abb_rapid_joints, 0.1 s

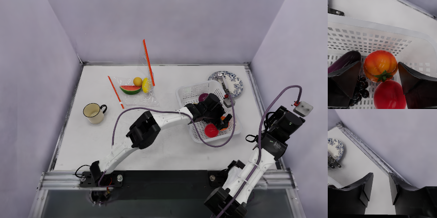R joints -45 37 42 -26 0 0, 189 -492 246, 66 -66 -35, -71 -71 0, 34. L joints -60 147 123 -7 15 -4, 291 -303 71, 18 -84 -51, -93 -32 19, 84. Camera -170 2 944, 52 1 -86, 0 -100 -1
T_ROB_R: MoveAbsJ [-45.2,36.9,42.3,-25.9,0.2,0.4], vmax, fine, tool0;
T_ROB_R: g_MoveTo 34.0;
T_ROB_L: MoveAbsJ [-60.3,146.8,122.7,-7.2,14.7,-4.3], vmax, fine, tool0;
T_ROB_L: g_MoveTo 84.4;

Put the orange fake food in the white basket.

T_ROB_R: g_MoveTo 34.4;
T_ROB_L: MoveAbsJ [-59.2,134.5,114.7,-12.4,14.5,-4.2], vmax, fine, tool0;
T_ROB_L: g_MoveTo 84.8;
